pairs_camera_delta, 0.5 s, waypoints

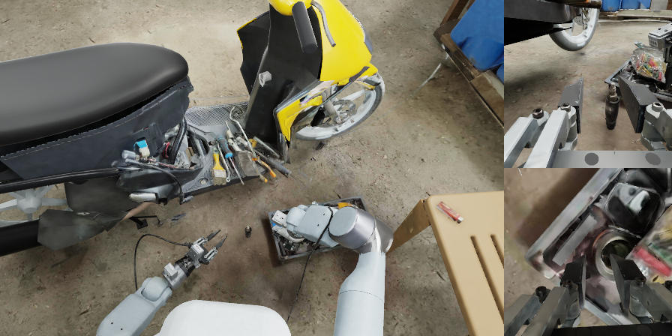R 150 313 1416, -2 48 88, 51 -75 42, 25. L -112 248 1306, 71 -56 43, 70 63 -33, 34. Camera 1434, 2 -48 -88

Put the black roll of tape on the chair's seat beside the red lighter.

R: position x=+1 y=+6 z=+9 rotation rx=-0.3 ry=+0.2 rz=-0.2 grip=-25 | L: position x=+0 y=+0 z=+0 rotation rx=-0.1 ry=+0.0 rz=+0.0 grip=+1
